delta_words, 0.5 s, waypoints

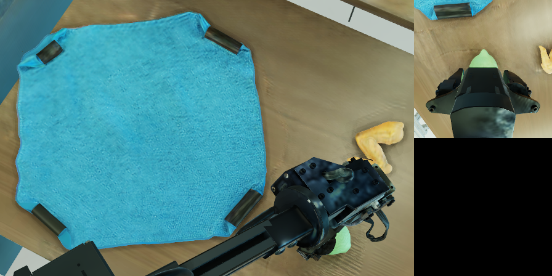R 130 665 147, 1 100 -1, 70 0 71, 56. Camera 710, 0 94 35, 100 0 0

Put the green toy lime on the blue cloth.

R left 2 down 21 away 2 tipaway 0
